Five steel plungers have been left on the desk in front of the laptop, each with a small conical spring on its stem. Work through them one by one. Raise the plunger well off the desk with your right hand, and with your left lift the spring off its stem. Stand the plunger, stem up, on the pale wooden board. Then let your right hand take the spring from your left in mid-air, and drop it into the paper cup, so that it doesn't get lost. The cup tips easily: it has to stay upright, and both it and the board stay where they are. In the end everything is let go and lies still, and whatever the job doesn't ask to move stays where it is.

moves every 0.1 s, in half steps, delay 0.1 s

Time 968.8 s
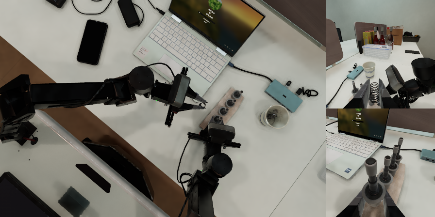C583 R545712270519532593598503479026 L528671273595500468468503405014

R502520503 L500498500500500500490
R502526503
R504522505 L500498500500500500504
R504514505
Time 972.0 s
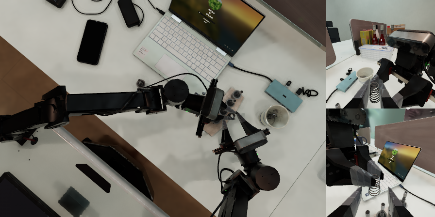C583 R547683271461499592592500539041 L549676266595500468468503405014

R501504502496500505500 L500500500500500500504
R501504502496500505500
R501504502496500505500
R500506500 L500498500500500500490
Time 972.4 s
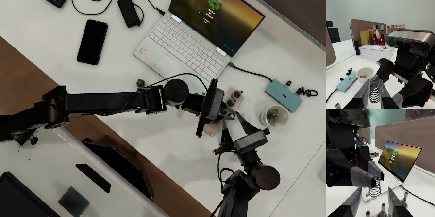C583 R546682271461499592592501540041 L549676266595500468468503405014

hold
L500498500500500500504
hold
hold
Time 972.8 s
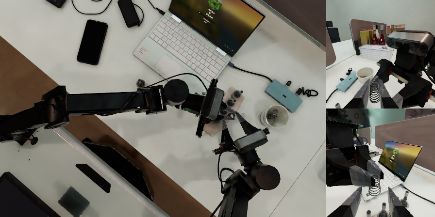C583 R546683271461499592592502539041 L549676266595500468468503405014

hold
L500500500500500500490
R500498500500500500488
R500496500500500500488 L500500500500500500504
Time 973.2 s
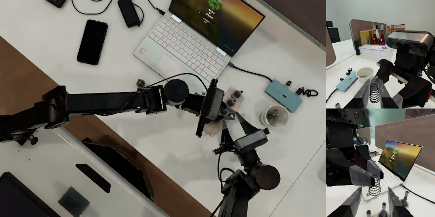C583 R546683271461499592592503539039 L549676266595500468468503405014

R500496500500500500473
R500494500500500500479
R500494500502500499488 L500500500500500500490
R500494500502500499493
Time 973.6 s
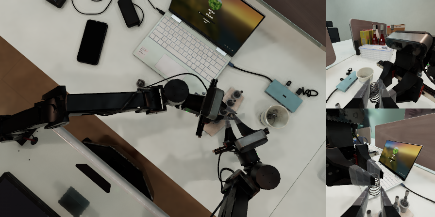C583 R546683271461500592592503539018 L549676266595500468468503405014

R500494500502500499493 L500500500500500500504
R500494500502500499493
R500494500 L500500500500500500522
R500494500 L499500498500500500522
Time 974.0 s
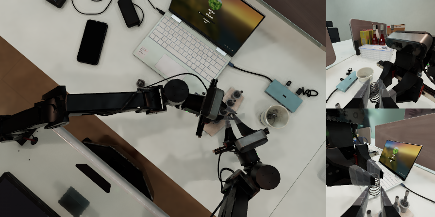C583 R546683271461499592592504539018 L549676266595500468468503405017

R514510495 L478496507500500500514
R526526488 L457492516
R550534492494506499490 L440480523
R566530500487514500490 L433472531501504494500
